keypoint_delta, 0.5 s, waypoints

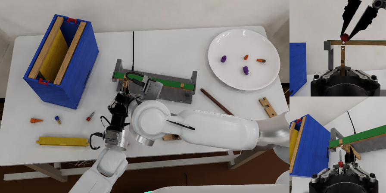R -79 855 386, -33 75 57, 85 50 -16, 12. L -69 934 460, 18 0 98, 98 -1 -18, 10. Camera 1081, 0 91 40, 100 0 0

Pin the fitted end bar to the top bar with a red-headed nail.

R500500500511506498490494502 L502492500489500502509500499
